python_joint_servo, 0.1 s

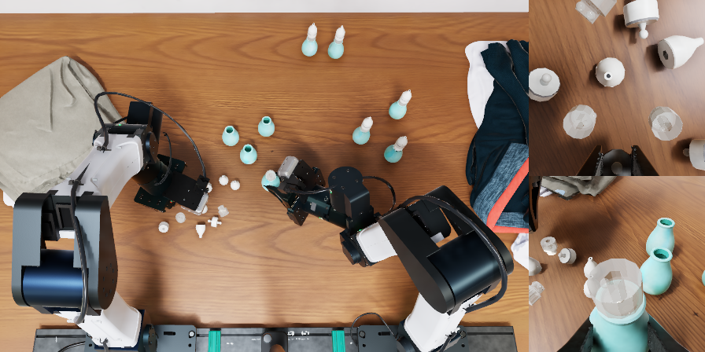R joints 28 108 24 60 -29 -11, 305 7 67, 48 80 -36, 86 -51 -1, 26. L joints -2 104 60 -51 14 110, 280 198 42, -8 -23 -97, -93 37 -1, 18. Camera 24 30 908, 33 -1 -94, 0 -100 1
right.servo_j([0.490, 1.893, 0.423, 1.052, -0.508, -0.198])
right.gripper.move(0.026)
left.servo_j([-0.035, 1.807, 1.041, -0.884, 0.241, 1.922])
left.gripper.move(0.018)

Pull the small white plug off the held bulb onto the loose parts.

right.servo_j([0.485, 1.891, 0.426, 1.050, -0.516, -0.200])
right.gripper.move(0.016)
left.servo_j([-0.020, 1.821, 1.028, -0.864, 0.185, 1.949])
left.gripper.move(0.004)
